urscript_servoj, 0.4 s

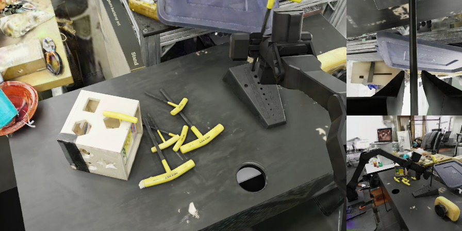R joints -19 128 95 4 3 -178, 593 -216 163, 81 -34 -48, 39 92 1, 20. Camera 95 264 783, 51 -24 -83, -42 -91 0
servoj([-0.3336, 2.2295, 1.6536, 0.0705, 0.0581, -3.1014])
rq_move(195)

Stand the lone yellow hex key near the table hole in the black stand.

servoj([-0.3292, 2.0675, 1.4980, 0.0602, 0.0618, -3.0983])
rq_move(191)
